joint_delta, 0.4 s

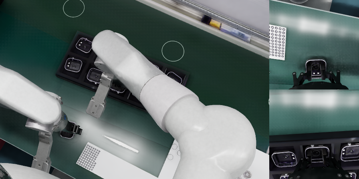R joints 77 -4 -114 -58 -12 -26 60, 404 69 24, 0 0 -100, -8 100 0, 24. L joints -76 42 125 -122 29 14 -60, 206 140 16, 0 -1 -100, -24 97 -1, 19. Camera 171 -111 953, 25 13 -96, 46 -89 0

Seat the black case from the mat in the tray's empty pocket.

R510515532471499504534499 L479512493475487499482506
